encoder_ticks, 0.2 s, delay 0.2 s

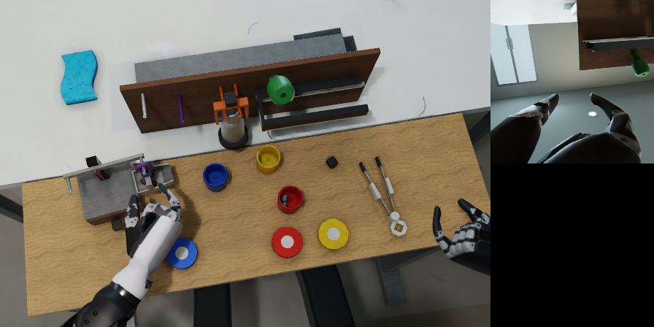R joints 11 -61 4 -16 -115 6 -51, 344 -303 155, 98 19 -8, -18 98 6, 35, tips 6 94 173, 8 147 187, -6 95 121, -25 98 124, -43 98 120. L joints -20 50 -41 -30 133 -6 -9, 439 197 122, 93 31 -21, 32 -95 0, 38, tips 4 110 164, 5 172 168, 14 112 108, 34 115 106, 51 120 104. Camera 182 60 1021, 31 -4 -95, -13 -99 0
2175,1356,2099,1863,735,2114,1464,35,6,94,173,8,147,187,-6,95,121,-25,98,124,-43,98,120,1821,2621,1578,1711,3564,1980,1945,38,4,110,164,5,172,168,14,112,108,34,115,106,51,120,104

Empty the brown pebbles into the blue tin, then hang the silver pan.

2179,1358,2101,1864,731,2115,1463,40,6,95,173,8,146,187,-6,95,121,-25,98,124,-43,98,120,1797,2599,1556,1771,3620,2003,1972,37,4,110,164,5,172,168,14,112,108,34,115,106,51,120,104
